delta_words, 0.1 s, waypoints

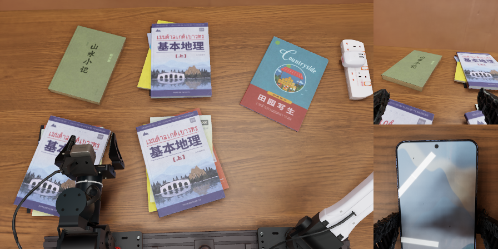R 645 881 390, -1 94 34, 100 -1 4, 76. L -222 718 207, -4 12 99, 100 -5 4, 90. Camera 897, 0 95 32, 100 0 0

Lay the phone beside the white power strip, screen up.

R right 0 tipaway 0 close 3 L right 0 close 2
